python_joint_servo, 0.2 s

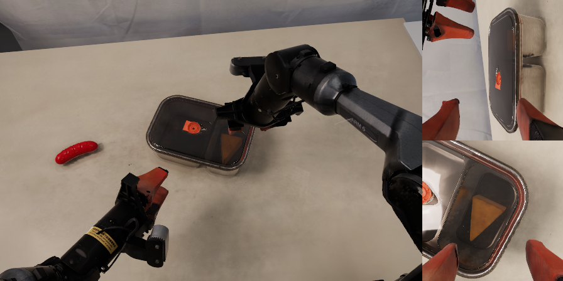R joints 24 102 -72 9 51 12, 353 -144 131, 21 17 -96, 6 -99 -16, 60. L joints -55 93 -15 -16 -57 89, 244 34 138, 74 -62 -28, -26 12 -96, 49. Camera -14 -24 717, 50 -6 -86, -13 -99 0
right.servo_j([0.420, 1.778, -1.248, 0.154, 0.886, 0.214])
right.gripper.move(0.060)
left.servo_j([-0.963, 1.617, -0.260, -0.280, -1.003, 1.555])
left.gripper.move(0.049)

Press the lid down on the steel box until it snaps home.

right.servo_j([0.317, 1.622, -1.123, 0.228, 0.844, -0.105])
left.gripper.move(0.050)
